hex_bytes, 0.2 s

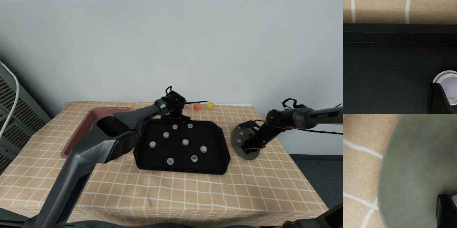R 361 519 309, -1 100 7, 93 -1 37, 18. L 23 503 453, 2 95 30, 100 0 -7, 31. Camera 534, 0 68 73, 100 0 0

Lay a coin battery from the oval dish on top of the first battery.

82380378B7F87FD7F7E0D7BF7CB7327707D7968B09
